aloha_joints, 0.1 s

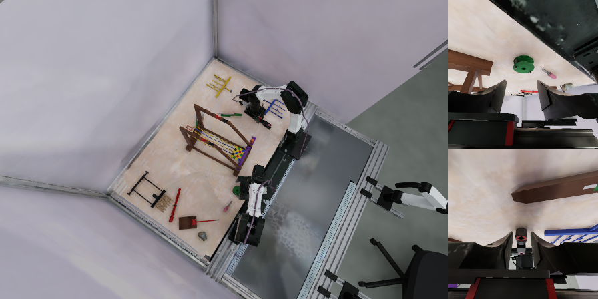R joints -4 106 63 -55 1 4, 245 -316 16, -15 2 -99, -14 -99 1, 41. L joints -73 81 45 -58 -13 73, 123 146 62, 18 12 -98, -55 84 0, 72. Camera 128 300 1298, 15 -24 -96, -84 -54 1
[-1.282, 1.420, 0.794, -1.008, -0.220, 1.267, 0.81, -0.066, 1.855, 1.106, -0.966, 0.013, 0.078, 0.46]

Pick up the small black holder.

[-1.282, 1.420, 0.794, -1.008, -0.220, 1.267, 0.80, -0.066, 1.865, 1.099, -0.951, 0.014, 0.081, 0.47]
